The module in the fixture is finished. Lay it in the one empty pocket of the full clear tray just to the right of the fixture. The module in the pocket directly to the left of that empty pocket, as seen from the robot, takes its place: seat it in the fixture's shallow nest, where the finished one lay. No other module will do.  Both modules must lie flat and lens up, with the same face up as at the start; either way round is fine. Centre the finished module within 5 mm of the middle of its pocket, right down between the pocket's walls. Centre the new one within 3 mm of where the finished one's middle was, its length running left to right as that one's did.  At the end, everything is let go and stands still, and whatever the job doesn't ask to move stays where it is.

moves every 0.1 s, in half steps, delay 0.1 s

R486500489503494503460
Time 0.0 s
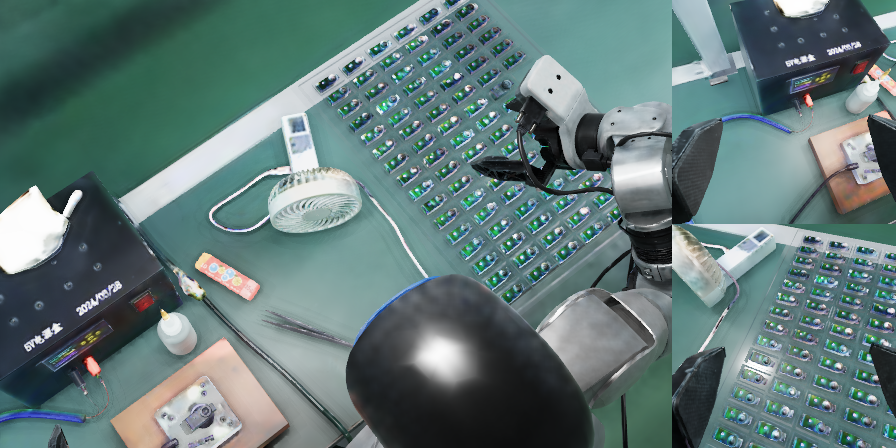C568 R544701360430562536552509585082e585695311 L432680273477559578595497531082e466673212

R471498478504486507460
R445496459509474511460
R427494446512464514474
R401494424512452517486
R385494409512446520500
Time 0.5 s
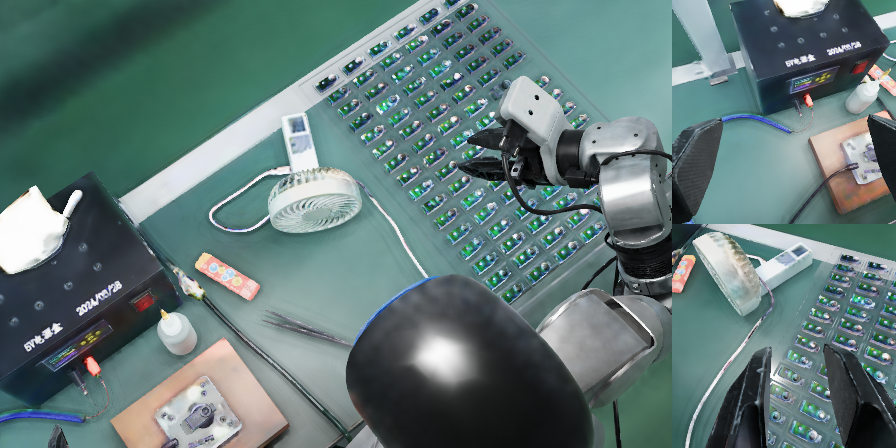C568 R534700352421555527538509592026e582699310 L432680273477559578595497531082e466673212

R378496399509442517500
R379498395507442513500e463518512
R382502392506442508500e461508526
R383506382503442506500
R385508381503444500500
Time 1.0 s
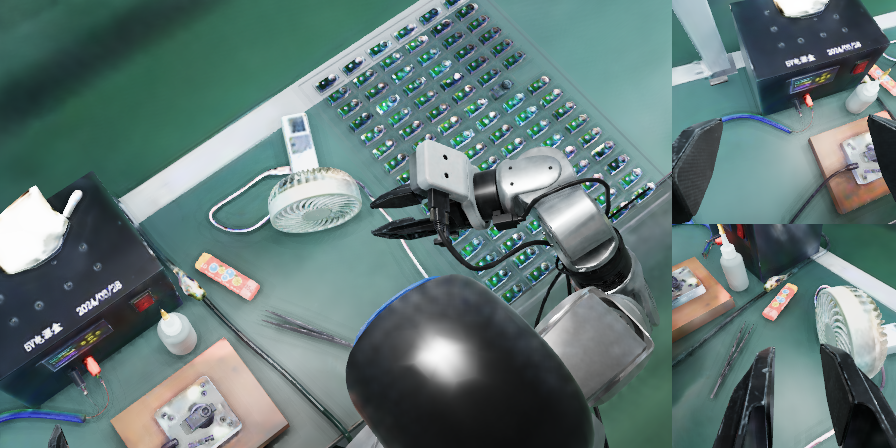C568 R508699332411544495497505600024e572704312 L432680273477559578595497531082e466673212

R390514378501446493500
R396524377505450486500
R400534379505452480500
R406546382509454476500
R409556384514458471500
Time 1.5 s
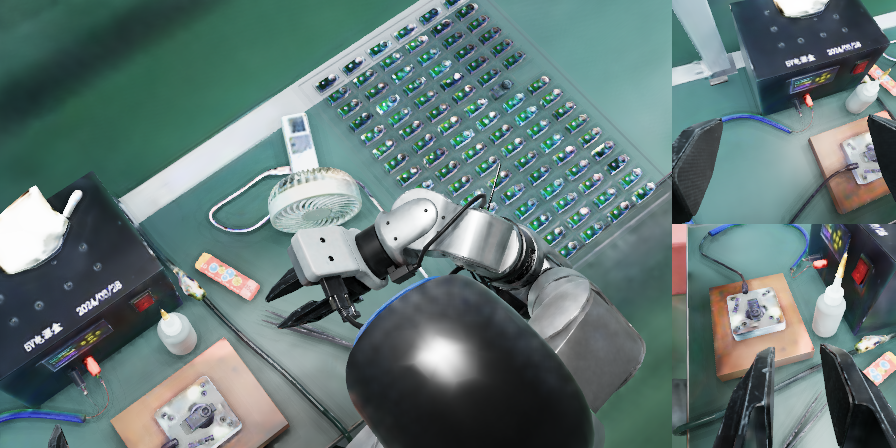C568 R484701306421549463459502591024e551704321 L432680273477559578595497531082e466673212

R422562402517466477500
R435566421517474480500e428476491
R455560449511484488500e462488494
R470548460506486494500
R484526476503492500500
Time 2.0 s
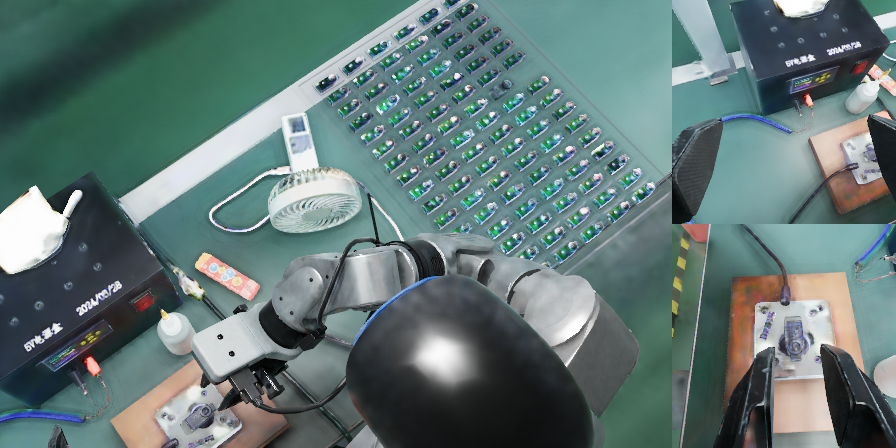C568 R469714289439564454441502581024e534700321 L432680273477559578595497531082e466673212

R490506485
R494494492
R494492494
R494490494
R494490494
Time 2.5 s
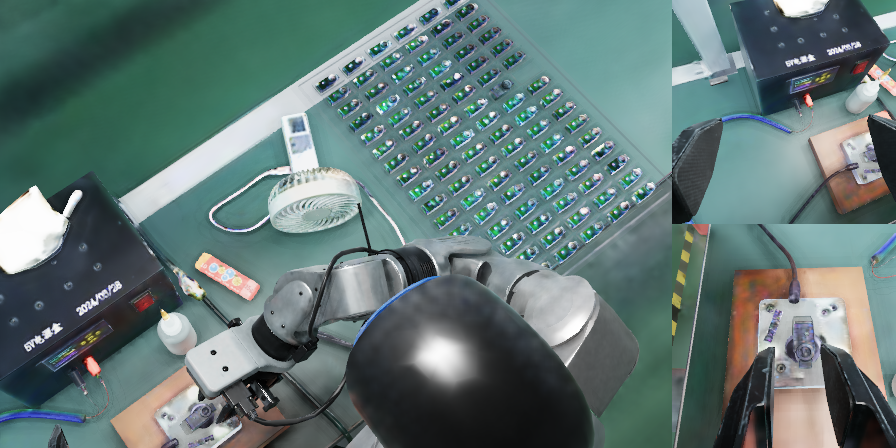C568 R468718287440565453440502580024e534700320 L432680273477559578595497531082e466673212

R496492496
R497494497
R499496499
hold
hold
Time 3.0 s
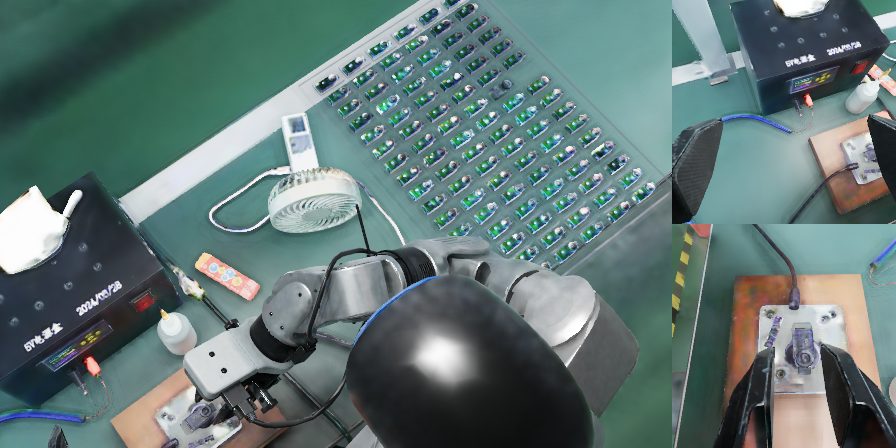C568 R468717287440565453439501579024e533700320 L432680273477559578595497531082e466673212

hold
R490506502
R484512502500498500500
R484514502
R492516500
R494516497
R496514499
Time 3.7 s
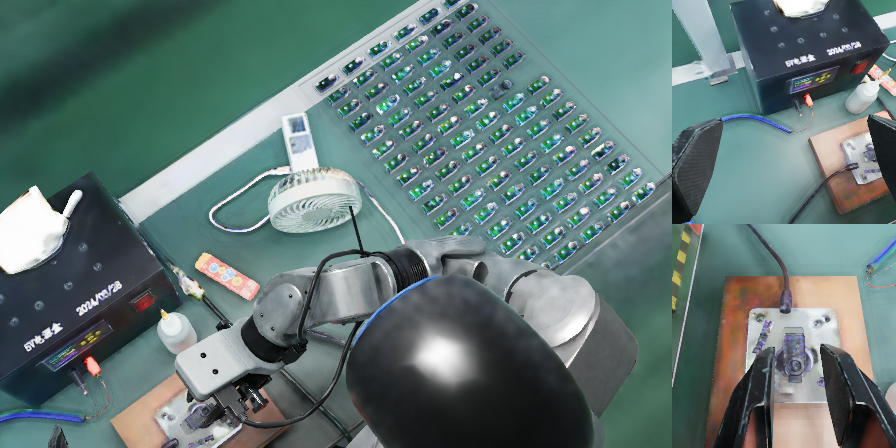C568 R465719287440565453439500579024e532700320 L432680273477559578595497531082e466673212

R497514497
R497516497
R499514499
R499512499
R500512497
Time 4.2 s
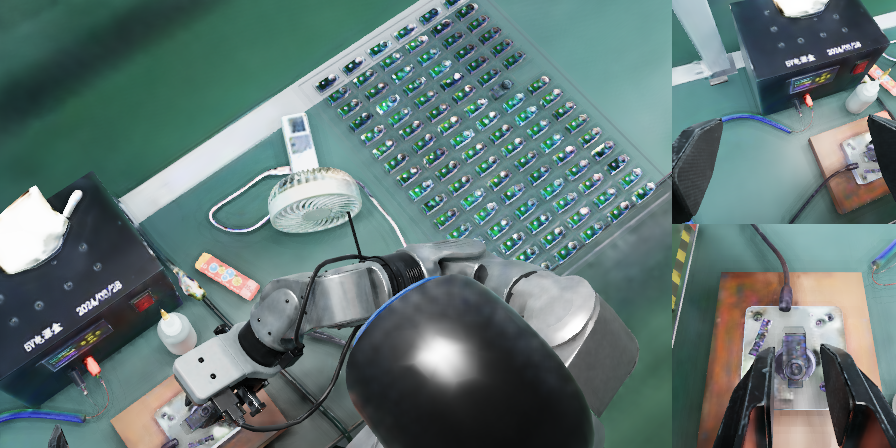C568 R465721287440565453438500579024e533700319 L432680273477559578595497531082e466673212

R501510499
R501506499
hold
hold
hold
hold
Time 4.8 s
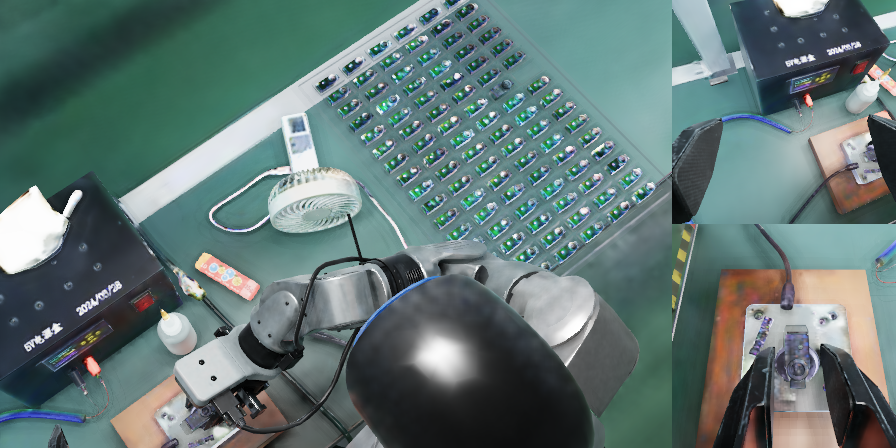C568 R465722286440565453438500579024e533700319 L432680273477559578595497531082e466673212

hold
R499502501
R499504501
R500504503
R501504501
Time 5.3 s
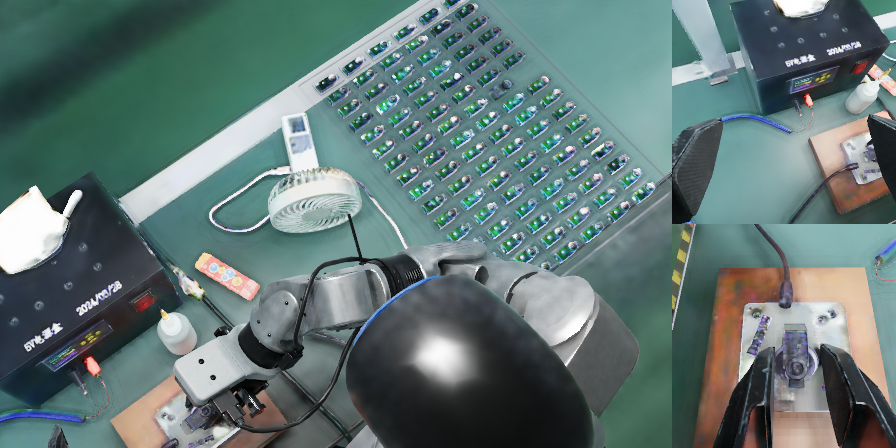C568 R464723287440564453439501579024e533701319 L432680273477559578595497531082e466673212

R501504501
R501504504
R501502504
R501502504
R501502504
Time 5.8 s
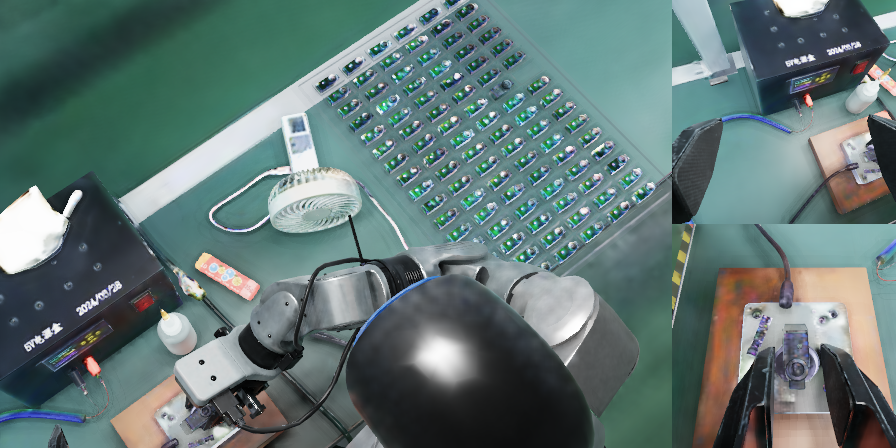C568 R464723287440564453439500579024e533701319 L432680273477559578595497531082e466673212

hold
R501500501499500499476
R500500500499498499476
R500500500500500500486
R500500500500500500486
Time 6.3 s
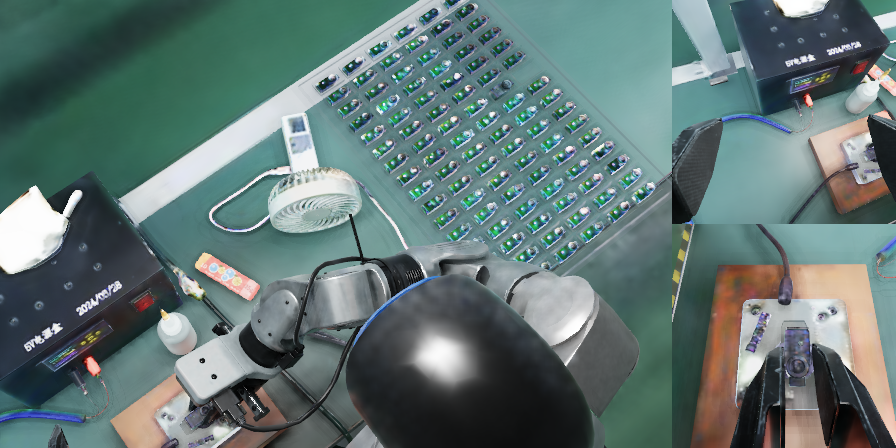C568 R465723287440564452438501579014e533701319 L432680273477559578595497531082e466673212

R500500500500500500486
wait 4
R499496501
R497492500
R497486500
R496482499497500503490
R494478497
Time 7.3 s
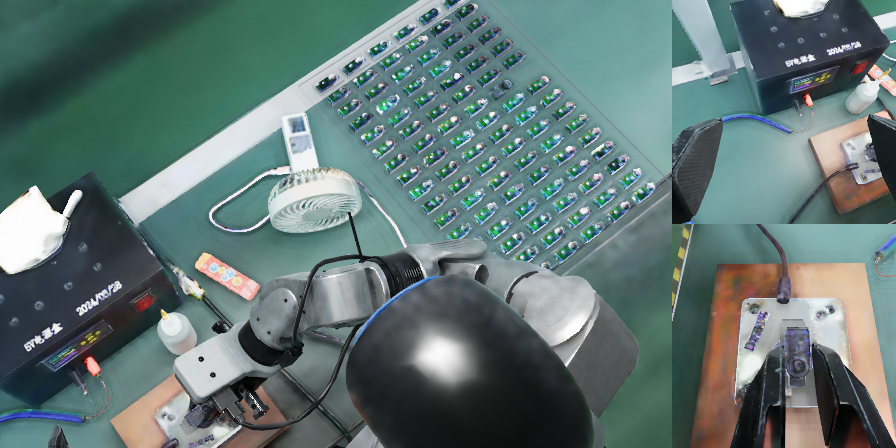C568 R465723287441565453438501579014e533700319 L432680273477559578595497531082e466673212

R496476496497498506490
R503464503497504506490
R509454511496510504490
R523446534493524507490
R536448554492534509490
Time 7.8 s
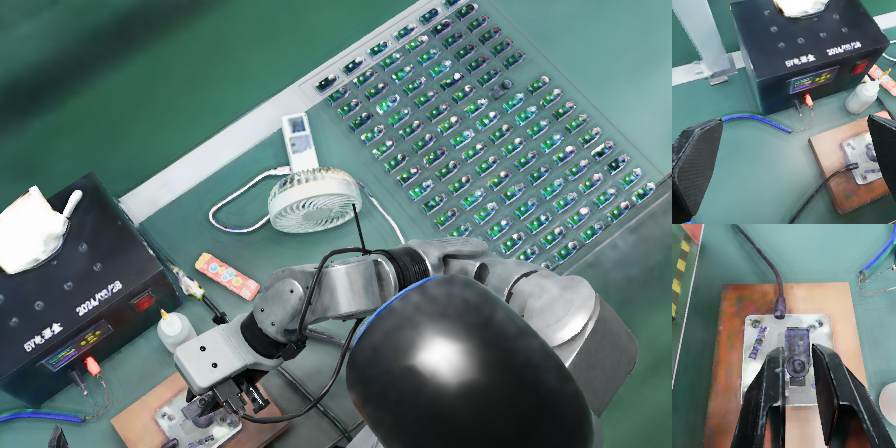C568 R466715289435561455443501582014e535701319 L432680273477559578595497531082e466673212

R552444573493548513490
R561444587495556514490
R565448594495562514490
R567456592496562516490
R572464581495558511490
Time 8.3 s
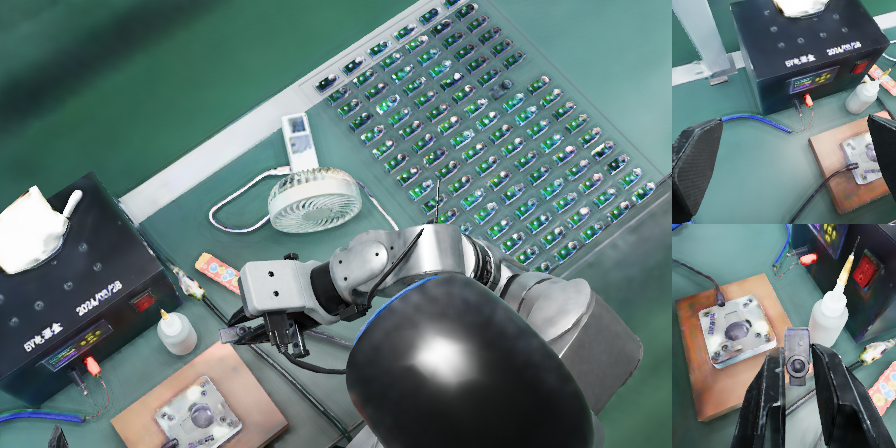C568 R477705308417554483480500598014e544705318 L432680273477559578595497531082e466673212

R571466574493556513490
R571476579495558511490
R571482582497560511490e590494493
R569484584499562510490e590490490
R567484581499562510490
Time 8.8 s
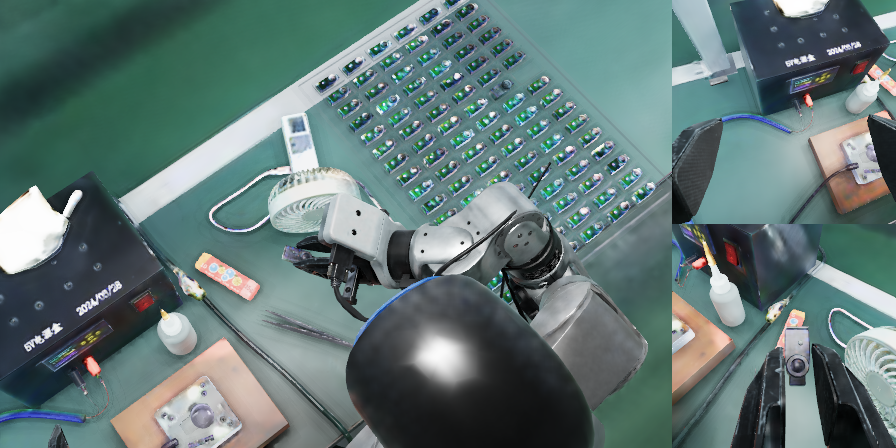C568 R493701327415548523526501597014e560705318 L432680273477559578595497531082e466673212

R564488581497562511490
R569496584499564507490
R572500586500566503490e536498477
R574502588500566503490e527496484
R575504586499566501490
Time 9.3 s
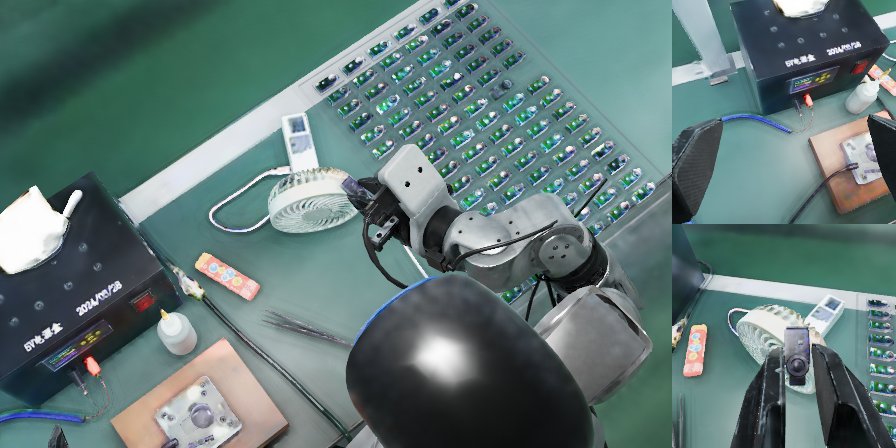C568 R508699345433544560568503574014e571705314 L432680273477559578595497531082e466673212

R578508586496566501490
R578512583494568500490
R579516582493568499490
R579518579492568500490
R581520578490568499490
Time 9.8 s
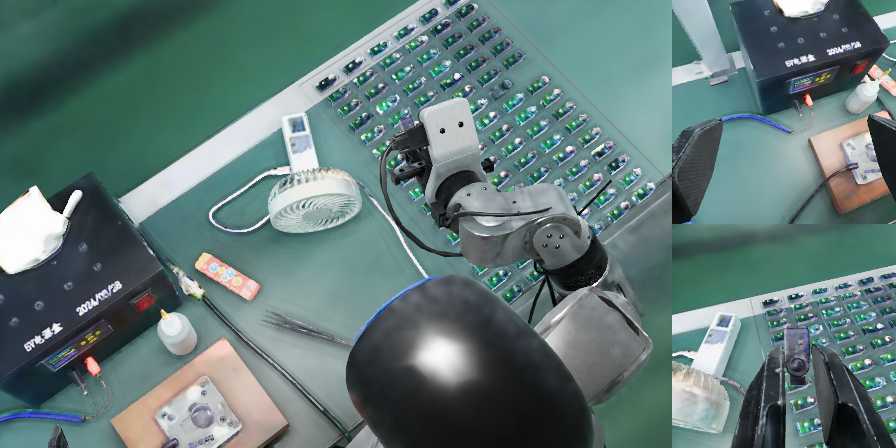C568 R525701365473545585596504528014e570705313 L432680273477559578595497531082e466673212

R581524575490568499490
R581528575490566499490
R582532571489566500490
R581534569487568502490
R576538565486566503490
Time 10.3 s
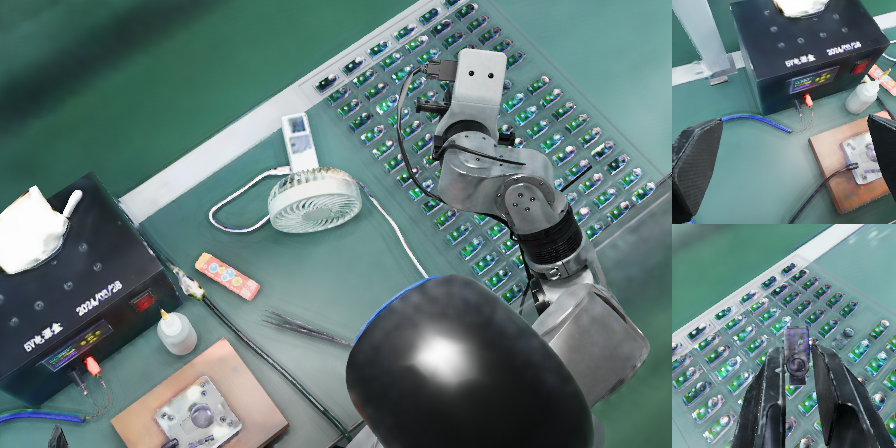C568 R540705379511551586599505484014e563705317 L432680273477559578595497531082e466673212

R578542564485566505490e444488529
R578548561485566505490e443482531
R582554559485566505490
R576558554487558504490
R567562548490550504490
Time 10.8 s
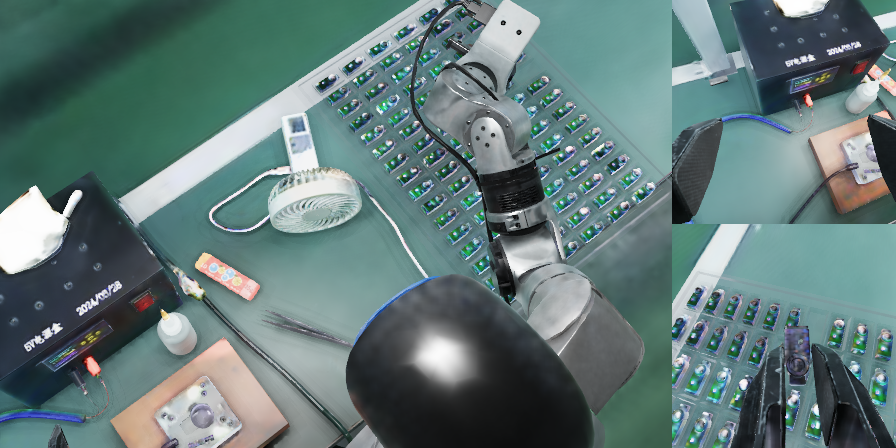C568 R555715393545561565579506439014e552701324 L432680273477559578595497531082e466673212

R552556536494534500490
R539552523496522499490
R523528514500510497490
R513504510503504494490
R506488508506500494490
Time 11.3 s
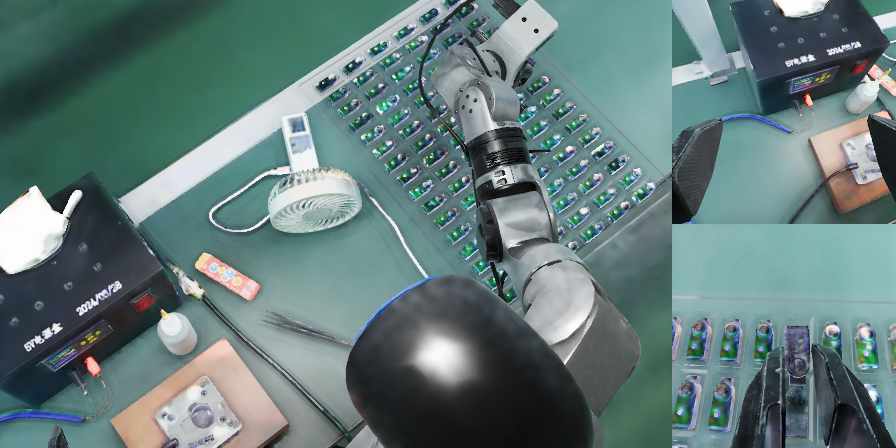C568 R563727398555567550564504423014e549695330 L432680273477559578595497531082e466673212

R503484508506498494490
R502482510504498496490
R502484510504498496490
R500488506
R500494503
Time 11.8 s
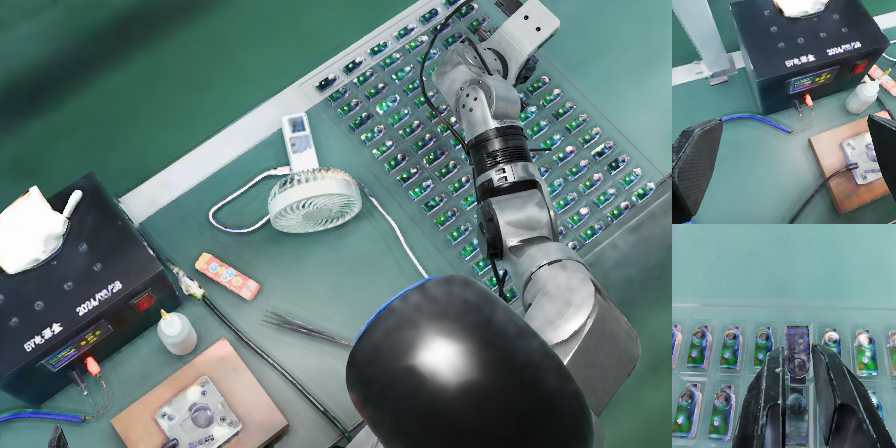C568 R564726399556566550564504423014e549695330 L432680273477559578595497531082e466673212

R500494503
hold
hold
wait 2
R504506501
R509514503500502500490
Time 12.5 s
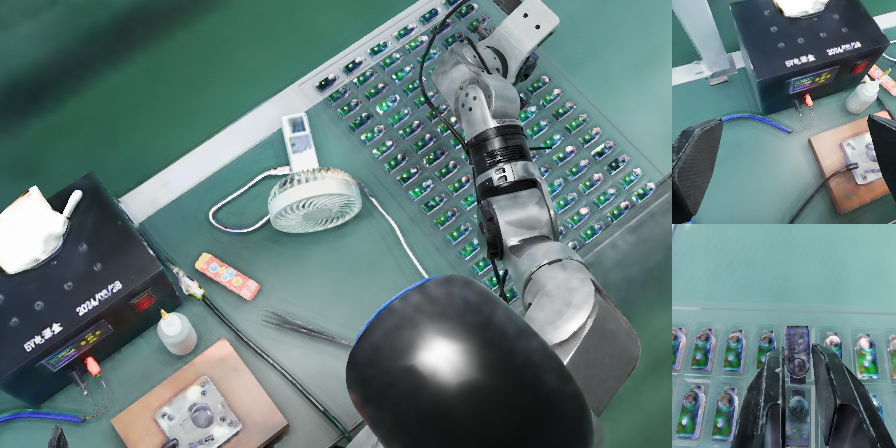C568 R564725399556565551564504424014e549695330 L432680273477559578595497531082e466673212

R507518504
R506518503
R504514501
R504512501
R506512503
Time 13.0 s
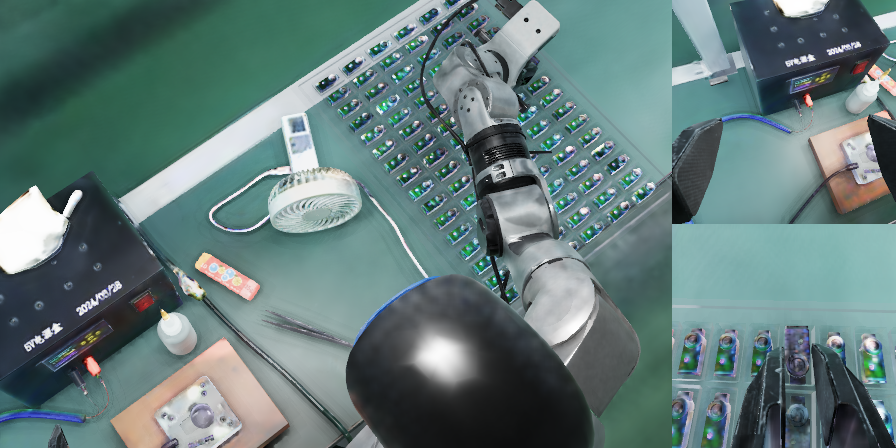C568 R565729400557565551564504423014e549694331 L432680273477559578595497531082e466673212

R506512503
R504514501
R501510501
R503504500
hold
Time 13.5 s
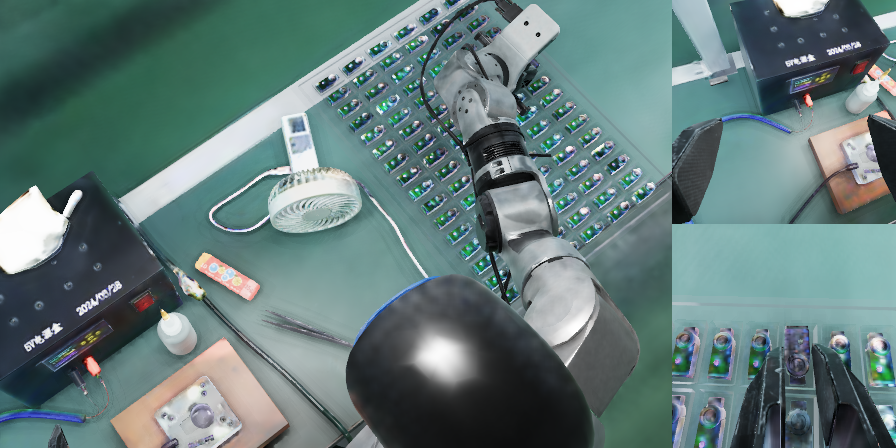C568 R565731400557565551564504423014e549693332 L432680273477559578595496531082e466673212

hold
hold
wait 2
R501502499500500500514
hold
hold
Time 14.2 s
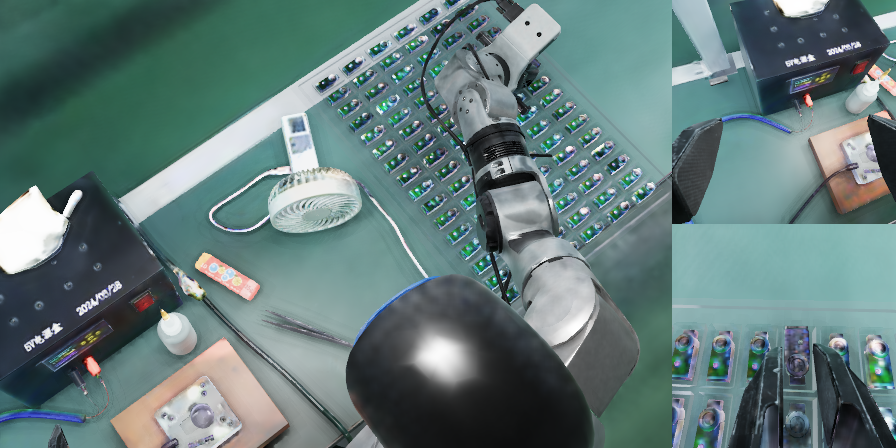C568 R566730400557564551564504423020e549693332 L432680273477559578595496531082e466673212

R497502500500500500492
R497502500500500500491
R499502499500500500495
hold
hold
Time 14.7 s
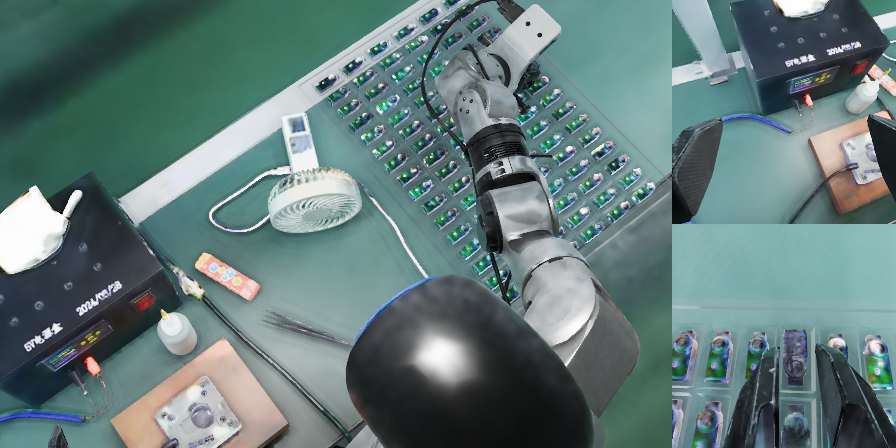C568 R566730400557564551564504423019e549693331 L432680273477559578595496531082e466673212

hold
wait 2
R497492497
R496482496
R486468492
R480460486497502500500
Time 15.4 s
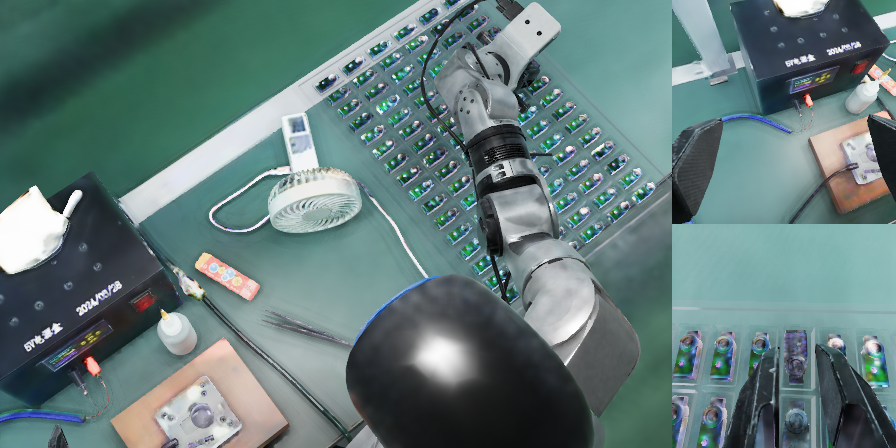C568 R565728399557564551564504423019e549694331 L432680273477559578595496531082e466673212

R470464479496502499500
R466472475494502497500
R460490472494502494500
R464502471493504493500
R478512485496504496500
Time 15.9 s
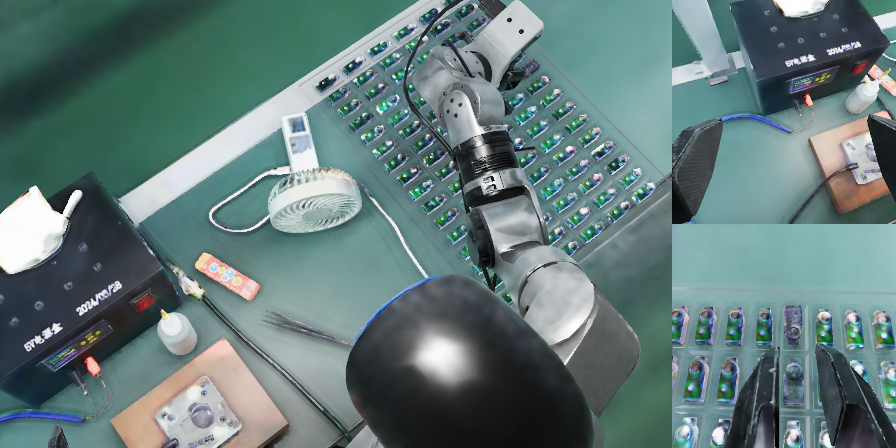C568 R559724394560565547562499422019e546696329 L432680273477559578595496531082e466673212

R494514497
R501510504
R500504503
hold
R499496501
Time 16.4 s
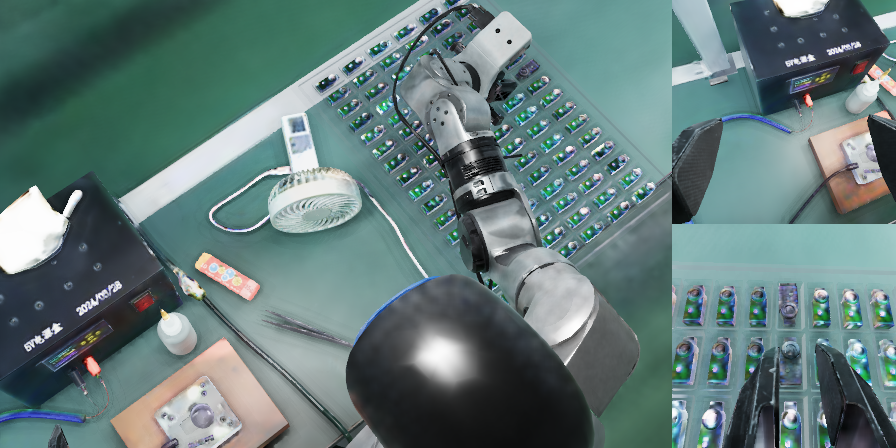C568 R557727393561565545561497421019e545697328 L432680273477559578595496531082e466673212

R499496501
R497496503e490500499
Re490500499
hold
hold
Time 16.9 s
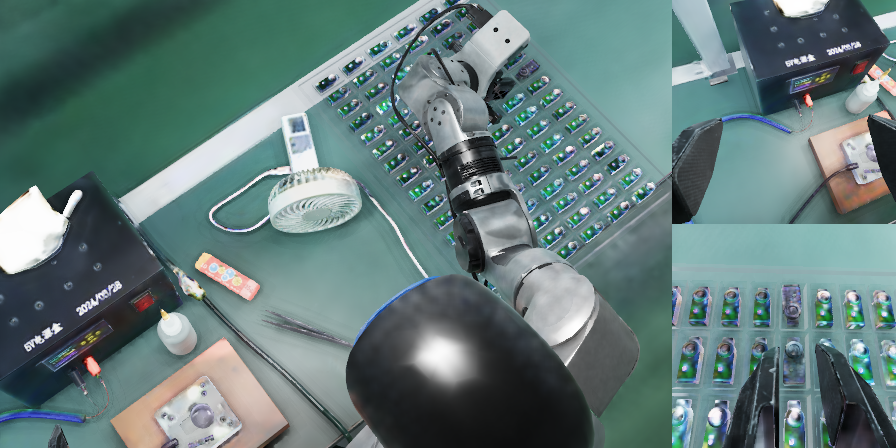C568 R557726393562565545561498421019e544697328 L432680273477559578595496531082e466673212

hold
hold
R500506500
R501512501
R503516500
R504518501
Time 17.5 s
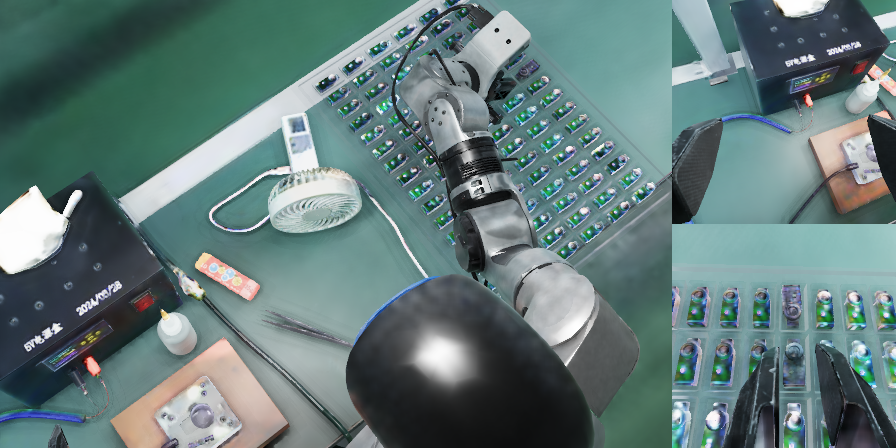C568 R557727393561565545561498421019e544697328 L432680273477559578595496531082e466673212

R503512500
R503512500
R504508501
R504514501
R506512503
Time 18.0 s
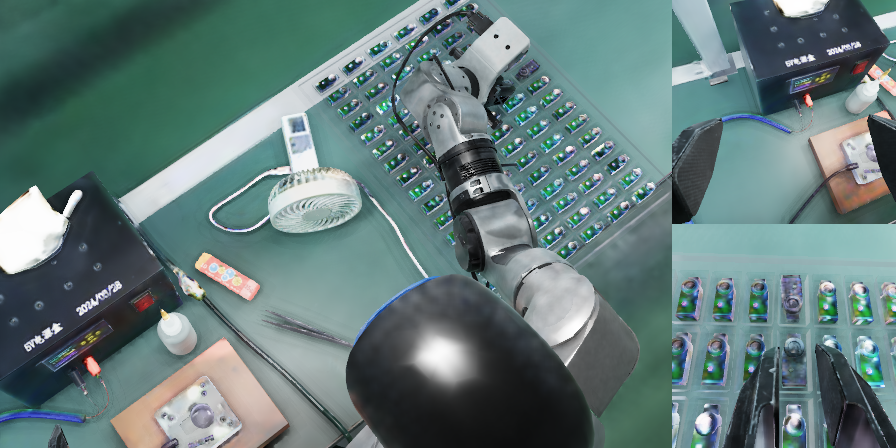C568 R558730393561565545561497421019e544696328 L432680273477559578595496531082e466673212

R504512501
R504508501
R504508499
R504508499
R504508499
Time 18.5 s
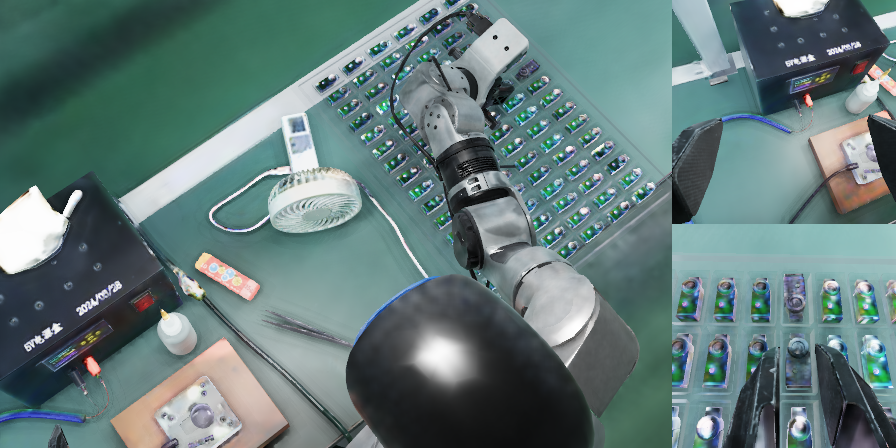C568 R557730394561564546561498421018e543696328 L432680273477559578595496531082e466673212

R504508499
R504508499
R504508499
R504508499
R504508499499500499482
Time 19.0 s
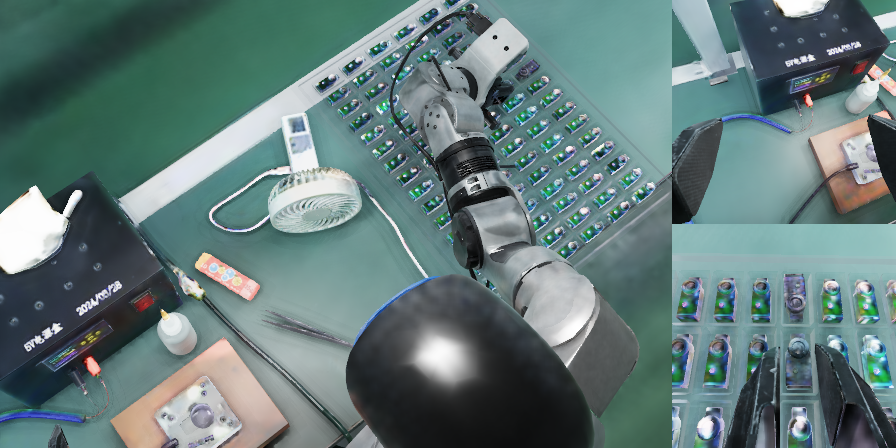C568 R557730394562564545561498420018e543696329 L432680273477559578595496531082e466673212

R504508499499500499482
R507508496496500499487
R507508496497500500488
R507508496497500500487
R507508496
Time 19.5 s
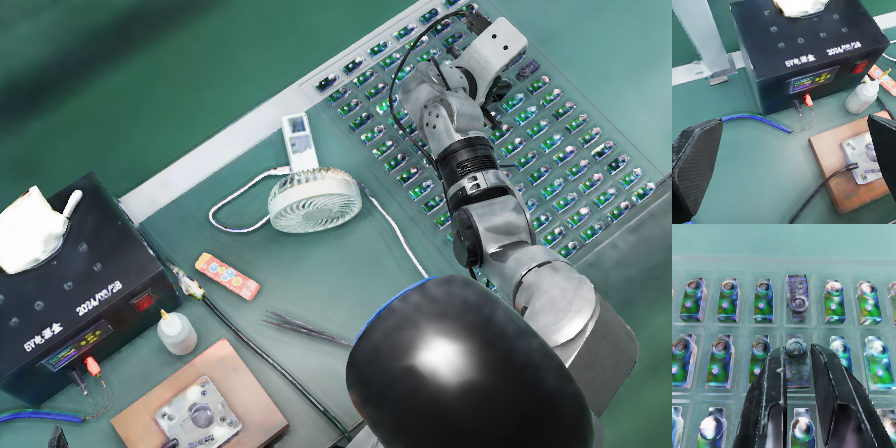C568 R557730394561564546561498421013e543696329 L432680273477559578595496531082e466673212

R504508496
R504508496
R504508496
R504508496
R504508496
R504506496
R504508496
R504502499
R504498501
R504494501497500497490
R504490504
R504484504501500496490
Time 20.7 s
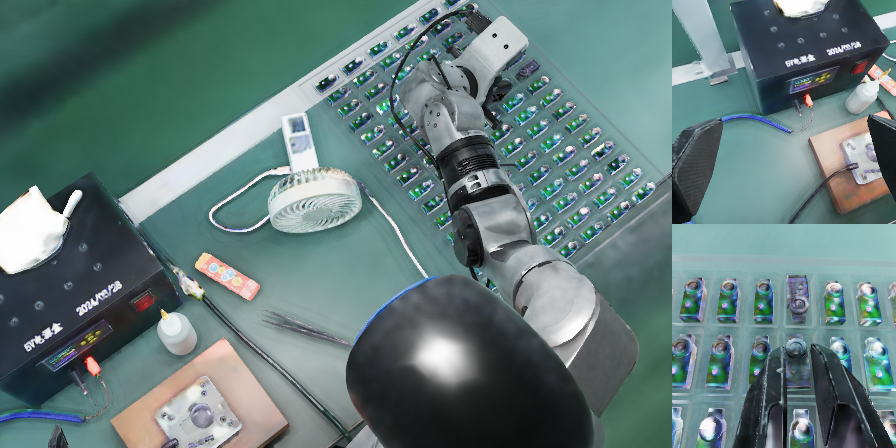C568 R558730394561564546561497421013e543696329 L432680273477559578595496531082e466673212

R503478506
R492462500506494497490
R487450493506488497490
R471438481508474497490
R453436471508462494490
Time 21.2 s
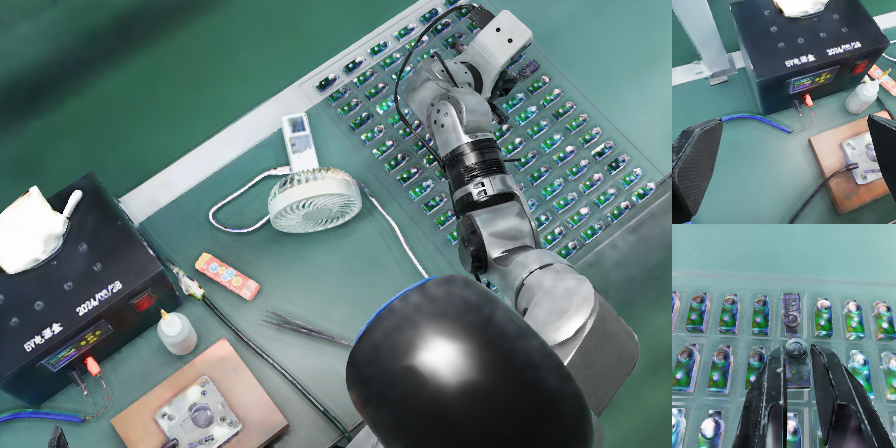C568 R558725393561562549564496423013e545698327 L432680273477559578595496531082e466673212

R436432457511448494490e498546448
R427428452514440494490e493540446
R428434442514436494490
R438434443517436494490
R427446438514432497490
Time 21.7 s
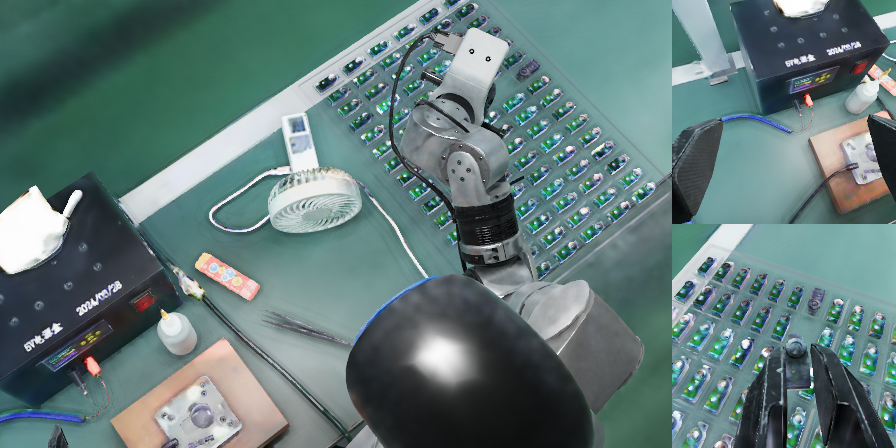C568 R546713384540555573589497454013e546707316 L432680273477559578595496531082e466673212

R421454435513432498490e494518463
R421462432511432500490e488514466
R424470429510432498490
R431476428510432498490
R425480425507432501490
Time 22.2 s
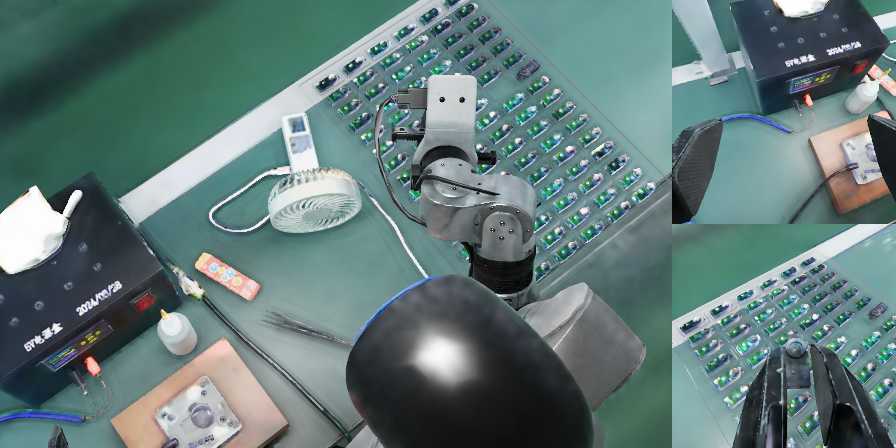C568 R530703370499547588600499502013e547710309 L432680273477559578595496531082e466673212

R425484422504430501490
R422486419503430503490e555498509
R421492415500428503490
R423494415499432504490
R421496412496430504490
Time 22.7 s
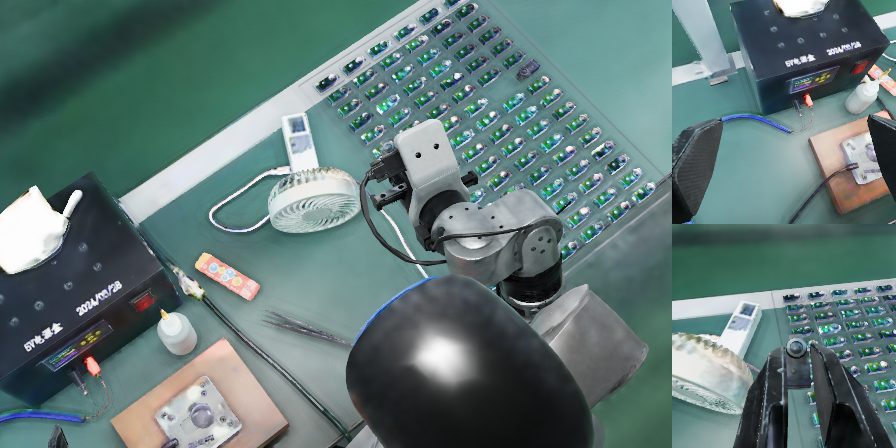C568 R515700354456543579587497550012e556710310 L432680273477559578595496531082e466673212

R426498412496432501490e530486521
R429500412494432500490e529482528
R430500414494434500490
R432502415493436499490
R435506415493436496490
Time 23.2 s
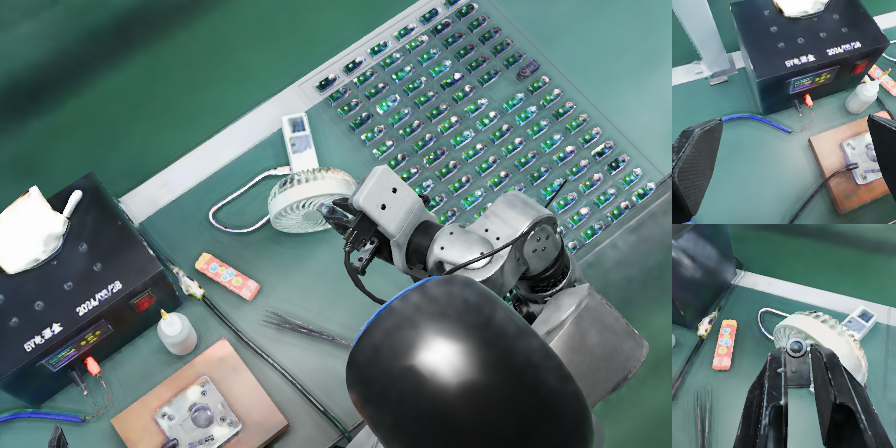C568 R499698335423544546550498587012e559707315 L432680273477559578595496531082e466673212

R436512414493436493490e477482530
R438514412493436490490e469480532
R439516419497440489490
R438514415494438489490
R443524418497440483490e447476521
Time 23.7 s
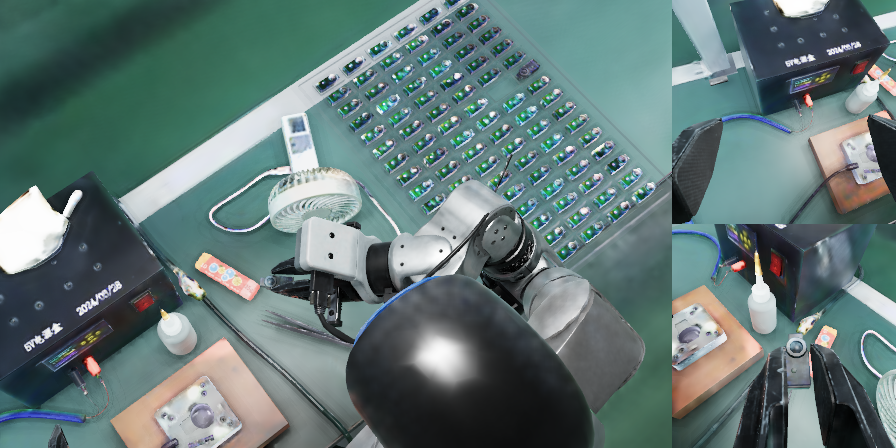C568 R484700315413548501501498600012e550703322 L432680273477559578595496531082e466673212

R445528422500442483490
R442532419500442483490
R439536419503442483490
R442544428504450484490
R446552435505456486490
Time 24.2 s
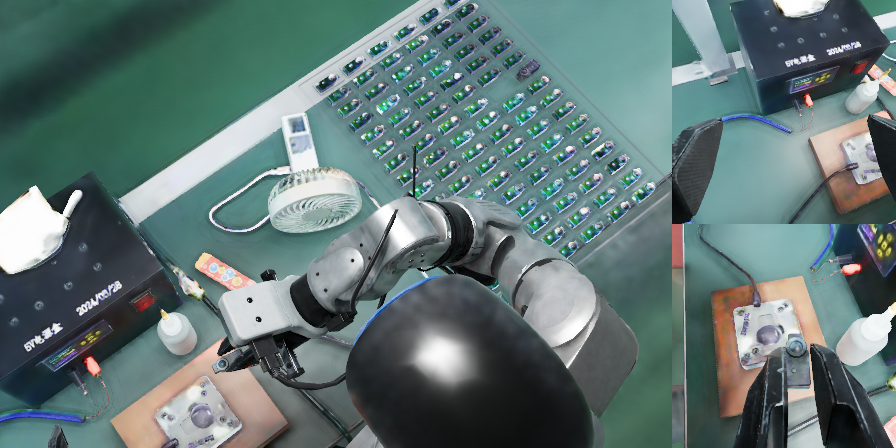C568 R472706296429560464454499589012e539695327 L432680273477559578595496531082e466673212

R458550454501472493490
R467544471500484497490
R476532485
R479520491
R482508496497502506490
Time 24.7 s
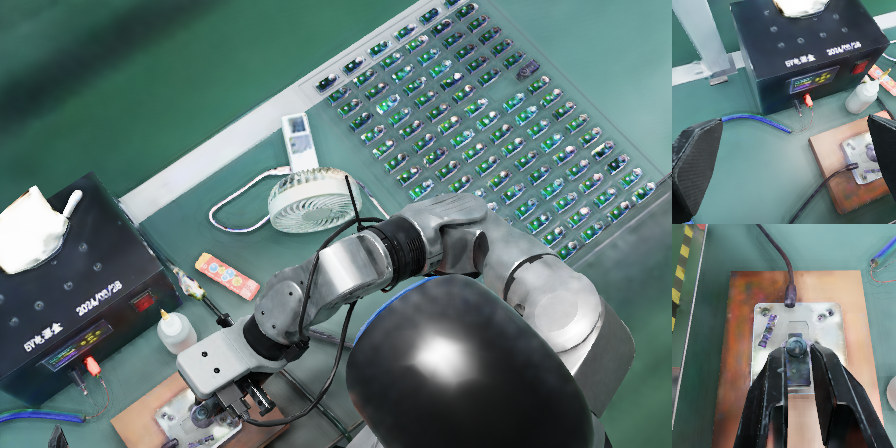C568 R467718287442567453438501579012e532692327 L432680273477559578595496531082e466673212

R484502499497502506490
R484494499497502506490
R486490500497504506490
R487486499496504504490
R487484499494504506490
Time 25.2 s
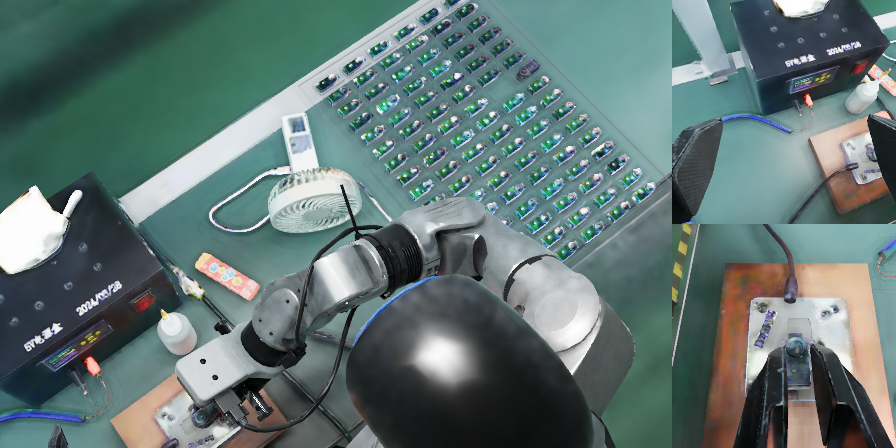C568 R466721287442567453438501578012e532693326 L432680273477559578595496531082e466673212

R487484499494502506490
R487484502496502504490
R489488503
R493492502
R497494500
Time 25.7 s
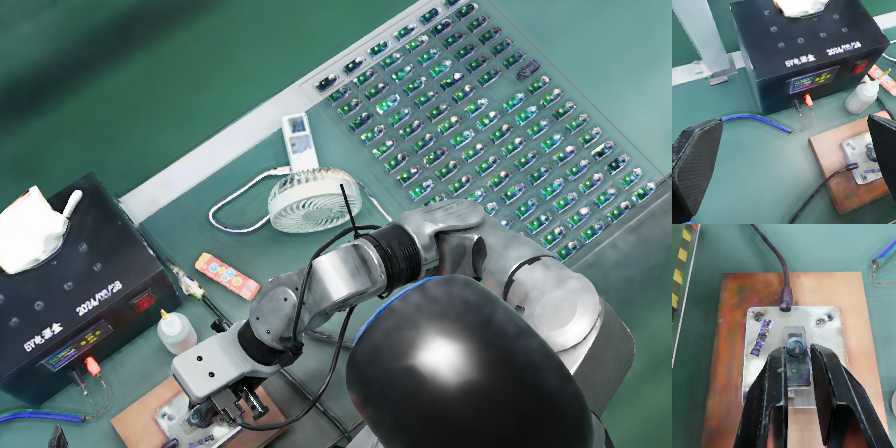C568 R465720287441565453439501579012e532693326 L432680273477559578595496531082e466673212

R497496500
hold
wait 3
R503504500
R504508501
R504512501
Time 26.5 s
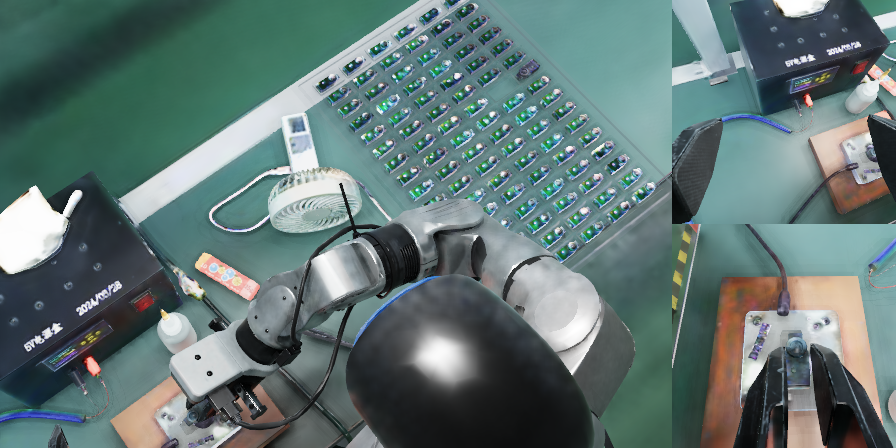C568 R464720287440565453439501579012e532693326 L432680273477559578595496531082e466673212

R503514500
R501514501
R501512504
R503510503
R501510501
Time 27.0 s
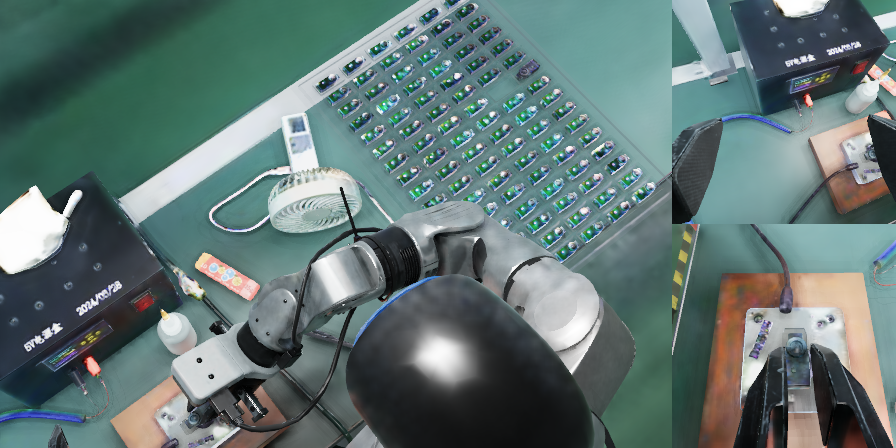C568 R464721286440565452438501579012e532694326 L432680273477559578595496531082e466673212

R503510503
R503508503
R503506500
R501504501
R503504503
R501504501
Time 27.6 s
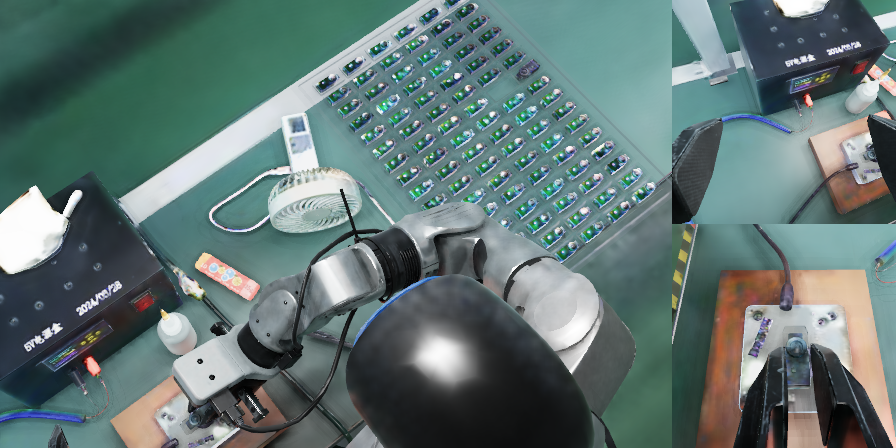C568 R464722286440565452438501579012e532694325 L432680273477559578595496531082e466673212

hold
hold
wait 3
R501502501500500500514
R501502501500500500509
R503502500500500500506
